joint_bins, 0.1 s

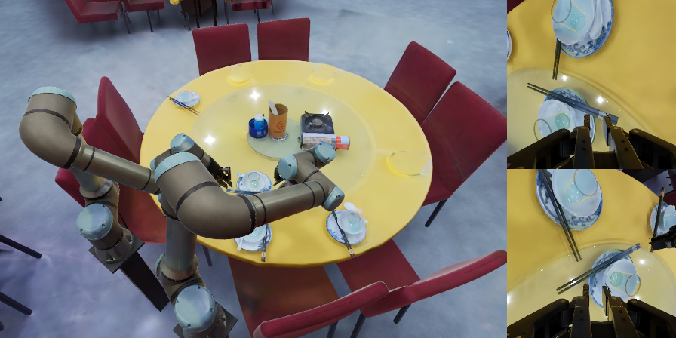R joints 71 -74 99 -100 -64 -30, 561 -178 158, -7 50 -86, -12 86 50, 20. L joints 50 -87 135 -167 -95 -81, 458 16 121, 32 -37 -87, -56 66 -49, 20. Camera -96 -548 1127, 52 40 -76, 59 -80 -1

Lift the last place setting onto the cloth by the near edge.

129 132 124 130 128 124 58 128 128 128 128 131 125 59
